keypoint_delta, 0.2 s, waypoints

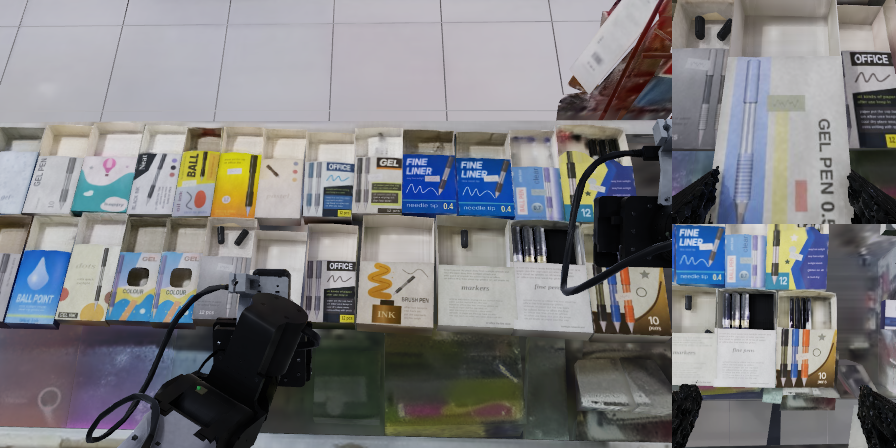R 288 640 322, 3 90 44, 100 0 -6, 94. L -121 784 280, 2 75 66, 100 2 -5, 63. Camera 846, -5 88 47, 100 5 0

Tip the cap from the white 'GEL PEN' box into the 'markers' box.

R501500498495499504504500503 L497522500495500500507501499
